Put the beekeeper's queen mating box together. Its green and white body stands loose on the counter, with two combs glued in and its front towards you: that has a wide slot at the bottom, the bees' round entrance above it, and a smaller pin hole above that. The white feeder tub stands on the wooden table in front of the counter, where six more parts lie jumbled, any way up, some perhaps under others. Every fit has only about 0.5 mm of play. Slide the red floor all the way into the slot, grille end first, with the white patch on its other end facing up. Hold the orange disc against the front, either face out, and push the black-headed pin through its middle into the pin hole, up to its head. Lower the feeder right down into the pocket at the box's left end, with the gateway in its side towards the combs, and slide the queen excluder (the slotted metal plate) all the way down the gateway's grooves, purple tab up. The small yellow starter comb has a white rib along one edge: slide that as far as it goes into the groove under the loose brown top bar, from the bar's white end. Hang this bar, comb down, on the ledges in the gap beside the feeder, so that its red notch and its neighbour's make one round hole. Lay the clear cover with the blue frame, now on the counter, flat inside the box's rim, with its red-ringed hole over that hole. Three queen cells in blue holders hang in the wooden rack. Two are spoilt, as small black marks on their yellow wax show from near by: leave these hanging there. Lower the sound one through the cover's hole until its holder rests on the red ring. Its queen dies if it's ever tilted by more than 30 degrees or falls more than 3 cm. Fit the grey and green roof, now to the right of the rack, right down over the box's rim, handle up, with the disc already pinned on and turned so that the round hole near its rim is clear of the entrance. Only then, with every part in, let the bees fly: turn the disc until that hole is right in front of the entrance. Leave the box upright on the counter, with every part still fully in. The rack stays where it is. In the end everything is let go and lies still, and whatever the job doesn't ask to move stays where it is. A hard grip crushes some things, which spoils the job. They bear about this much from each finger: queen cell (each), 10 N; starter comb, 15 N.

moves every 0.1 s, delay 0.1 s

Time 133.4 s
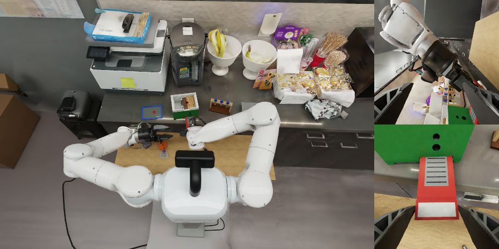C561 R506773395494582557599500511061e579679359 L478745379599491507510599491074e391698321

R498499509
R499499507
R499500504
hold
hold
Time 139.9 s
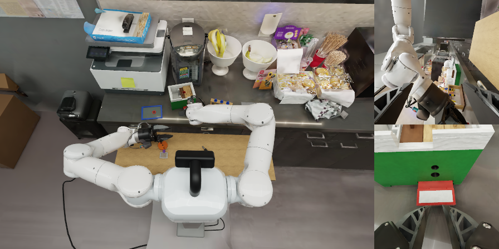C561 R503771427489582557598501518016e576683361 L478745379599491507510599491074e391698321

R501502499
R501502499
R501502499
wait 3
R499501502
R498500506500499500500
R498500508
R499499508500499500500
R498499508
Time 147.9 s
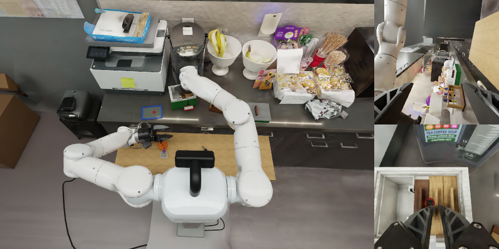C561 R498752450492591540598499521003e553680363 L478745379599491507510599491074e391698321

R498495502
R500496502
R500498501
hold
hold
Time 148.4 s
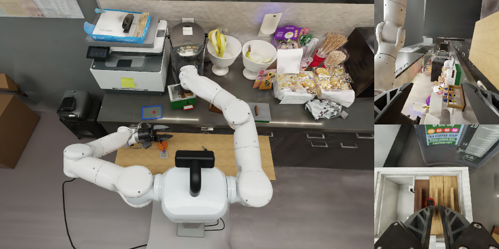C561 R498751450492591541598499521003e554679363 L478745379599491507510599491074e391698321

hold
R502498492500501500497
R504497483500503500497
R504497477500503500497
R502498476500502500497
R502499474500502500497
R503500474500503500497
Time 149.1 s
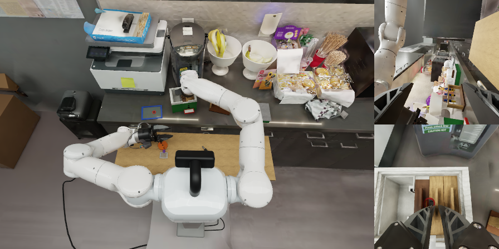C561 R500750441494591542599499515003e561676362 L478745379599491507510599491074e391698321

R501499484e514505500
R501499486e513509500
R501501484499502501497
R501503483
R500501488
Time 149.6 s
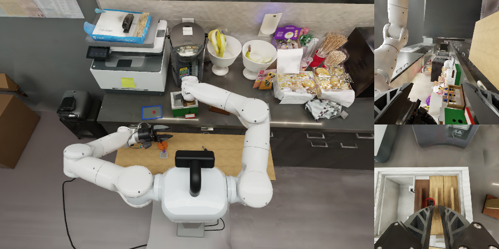C561 R501750432496591542599499510003e569677361 L478745379599491507510599491074e391698321

R501501491500501500497
R500501493e506509500
R500502493e506510501
R500505492500501501497
R499503494
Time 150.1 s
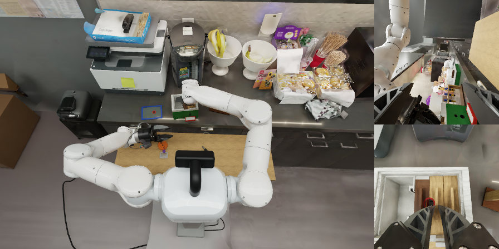C561 R502751429497591542600499508003e571678361 L478745379599491507510599491074e391698321

R499504496
R500506497
R501505497
R500504498
R500504498
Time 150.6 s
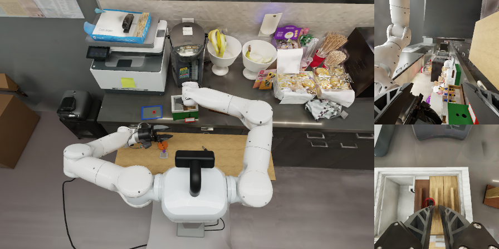C561 R502752428497590543600500508003e572679361 L478745379599491507510599491074e391698321

R500504498
R500504498
R500504497
R499503498
R499502498
R499502498
R499502498
R499501498
R499501498
R499501498
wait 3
R500501499499500500514
R500501499499500500510
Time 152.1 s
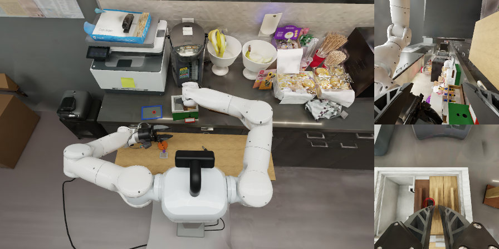C561 R502753427497591542600499508006e572679361 L478745379599491507510599491074e391698321

R500500502500500500506
R501500502
R502500502
R503499502
R502488499
R502478497
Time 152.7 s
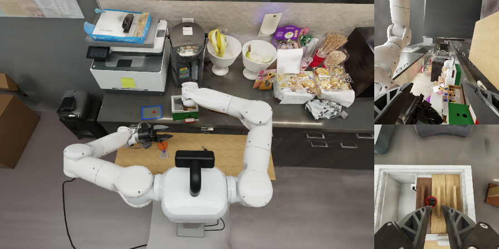C561 R502752426497591541600499508012e572678361 L478745379599491507510599491074e391698321

R501469497
R500468496
R500480499
R499491501
R501497501
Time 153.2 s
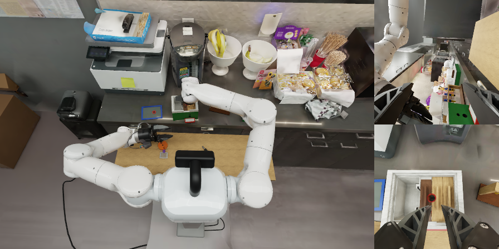C561 R502743425497591542600500508012e574674360 L478745379599491507510599491074e391698321

R501497501
R501497501
R500497501
R500498501
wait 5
R507496487 L498504500501501505500
R513493474 L497508500502503509500
R514492468499498500500 L496508500503504510500
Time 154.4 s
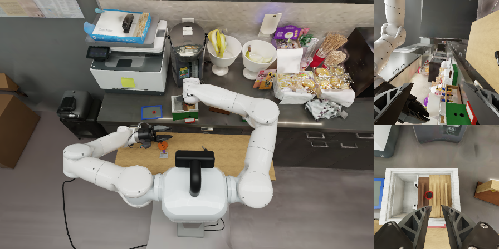C561 R505741422497591542600500508012e576674359 L478747379600496506505600492074e391697321

R508495479 L497505501502503507500
R508504480499496499508 L497504502502502507500
R512513474498494499508 L496508502503503510500
R515517470497493499500 L496508501504504510500
R510513479497495499500 L498504501502503506500
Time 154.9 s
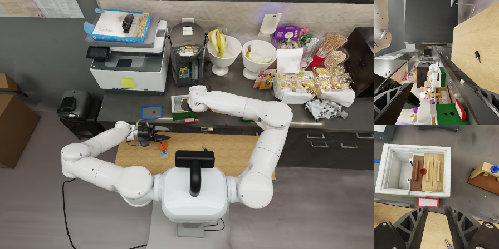C561 R510742409495592540599499514020e587673355 L477751378599512500488599497074e390695320

R509517480497494498500 L497505502502502507500
R511523476497493499500 L496508502503503510500
R513528472496492499500 L497507501503504510500e501489505
R509519480497494499500 L498504501502503507500e502490506
R508520481497494498505 L498505500502503507500
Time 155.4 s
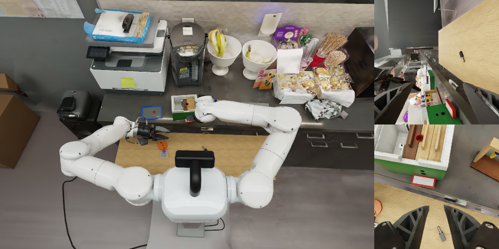C561 R516751397492594534596499527020e596677351 L475755379596528495472596502074e391692321

R510525479497492498505 L498508500503504509500
R513530474496491498500 L498509500503504511500
R509521481497494499500 L499505500502503507500
R508522482497494499500 L499504500502503506500
R509527480497492499500 L497508500503504509500e503489507
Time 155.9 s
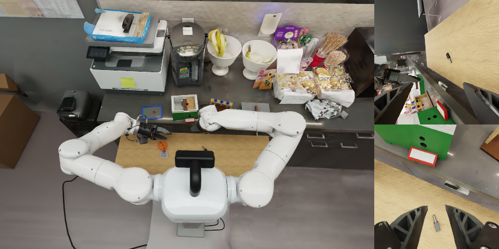C561 R520760389490595530592498538024e601680348 L473759379591541491460591507074e391690322

R511532475495491498500 L497508500503505511500e504487508
R508522481496494499500 L498505500502504508500
R508522483497494499500 L499505501502503507500
R509527481497492499500 L497510499502504510500
R511533475495491498500 L498509499503505511500
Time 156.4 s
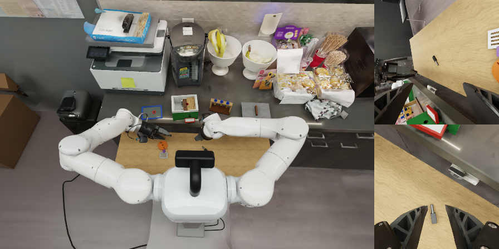C561 R524772381488596525586498551024e605685345 L472764379582556488446583514074e392686325

R507521483496495499500 L499504500502503506500e504488507
R507521484496494499500 L499505500502503507500e505485509
R509527482497491499500 L496509500503504511500
R511531478496492498500 L498508500503505511500
R506518485497496499500 L497511500503506513500
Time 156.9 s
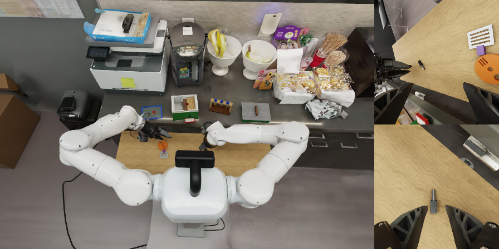C561 R528784373487597519578499562024e608691342 L470768379571570486434572522074e394681328

R501506493 L496513500504507516500e512481515
R500502498 L496513499504507516500e515476518
R500502498 L494514500504507517500
R500502498 L494514500504507518500
R500502498 L496514499504508517500
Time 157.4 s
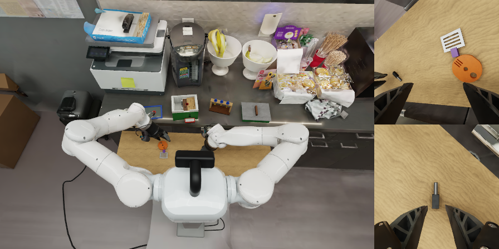C561 R529787371487598517577499564024e609692342 L466776380546588486419548534074e401673335

R500501498 L496514499504508517500e525478521
L496514499504507517500e530477523
L496508499503505511500
L498507499502505509500
L495509500502504511500
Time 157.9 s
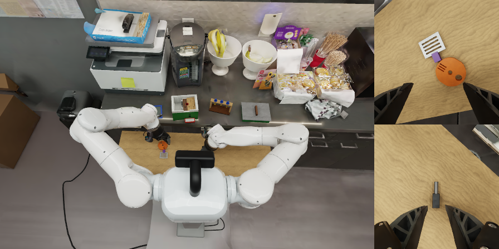C561 R529787371487598516577500564024e609692342 L464782381518598490414521546074e412665344

Re498495503 L498509499502505510500e524488515
Re497494503 L499506498501503505500e518490510
L497504499501503506500
L497505500502503507500
L498507499502503508500
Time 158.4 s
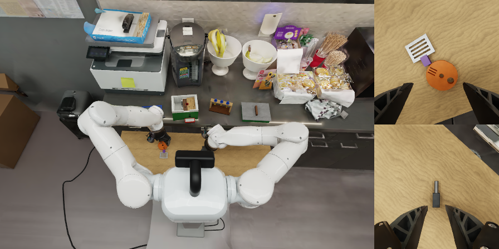C561 R529787370487598516577500564024e608691342 L462785381505600493415508552074e420662349

L498508498501503508500
L499506498501503506500
L500503499500502503500e510497504
Le506497502
hold
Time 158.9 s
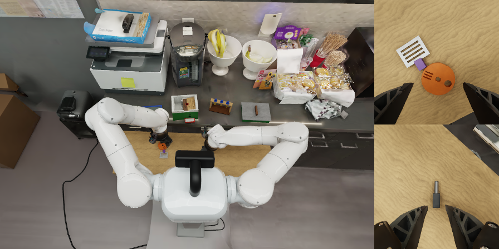C561 R529787370487598516577500564024e608691343 L462788380496600494416500555074e425661352

hold
hold
R500507500499501499500 L500506499
R500512501 L499511499500499500500
R501514500499502499500 L498513497
R500512500 L498511498
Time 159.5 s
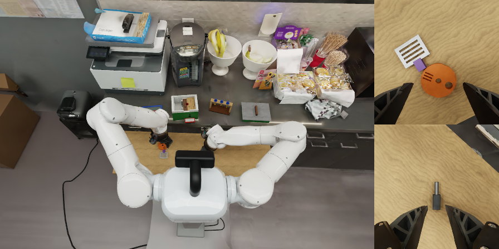C561 R529791371488598516578500563024e607692344 L462791380497600494416500554074e426663353

R500510500499502500500 L499510498
R501506500 L499506499
R501505500 L499505499
R501507500 L499507500
R500509500 L499508499
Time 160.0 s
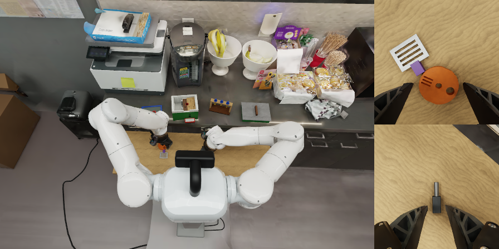C561 R529793371488598515579500562024e606694344 L462794380497600494416500554074e426665354

R500508499 L499507499
R501504500499500499475 L499504500500500500460
R501502500499500499475 L499502500500500500460
R501501500500500500488 L500501500500500500460
R501501500500500500488 L500500499500500500460
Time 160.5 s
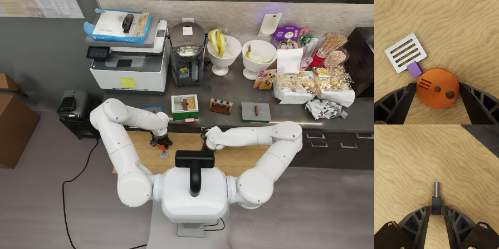C561 R528795371488598515579500562012e605694345 L461795380496600494416500554059e426666355

R501501500500500500488 L500500499500500500460
hold
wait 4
R500486500 L500491500
R499471501 L500482500
R490462514501505503490 L511473507504495501490
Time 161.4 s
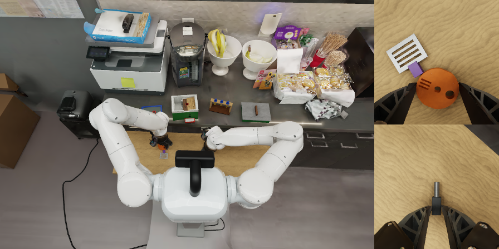C561 R529793370489599513579501561012e606693345 L461793379496600494416500554059e426665354

R484461522501509504490 L522469512508490503490
R480461529501512505490 L528476513511481498490
R477461532501513506490 L526485512511472492490
R477461533500514506490 L518491507508468488490
R477461533500514506490e488492508 L514492507508469486490
